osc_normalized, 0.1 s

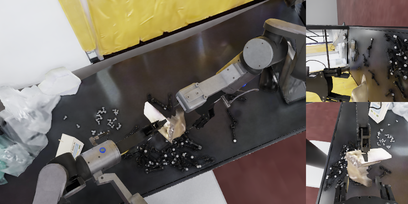R 314 -108 164, -8 59 -80, 99 14 0, 58. L 310 -46 145, 17 -92 -36, -4 35 -93, 13. Camera 170 34 965, 24 -10 -97, -37 -93 0

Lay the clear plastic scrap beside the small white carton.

[-0.014, -0.037, -0.005, -0.008, -0.012, 0.054, 0.48, -0.022, 0.084, -0.024, 0.050, 0.013, 0.010, 1.00]
